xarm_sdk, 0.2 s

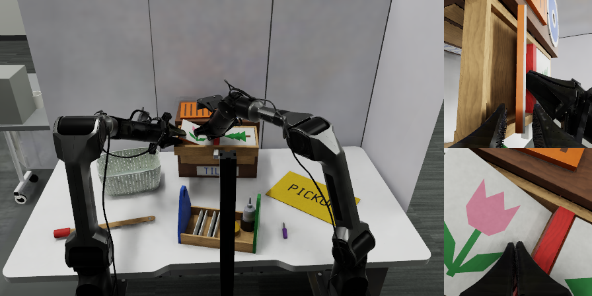R 442 25 218, 56 29 -78, 45 -89 0, 0. L 406 117 240, 39 -84 -38, -2 -42 91, 22. Camera -657 28 870, 84 -3 -54, -4 -100 0
right.set_servo_cartesian([441.7, 25.3, 218.0, -179.9, -39.1, 26.8])
right.set_gripper_position(0)
left.set_servo_cartesian([405.5, 116.8, 240.2, 112.8, -10.6, 20.7])
left.set_gripper_position(189)

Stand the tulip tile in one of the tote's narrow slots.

right.set_servo_cartesian([440.9, 25.7, 211.9, -180.0, -37.9, 26.8])
left.set_servo_cartesian([415.8, 110.3, 236.4, 112.6, -11.0, 21.3])
left.set_gripper_position(187)
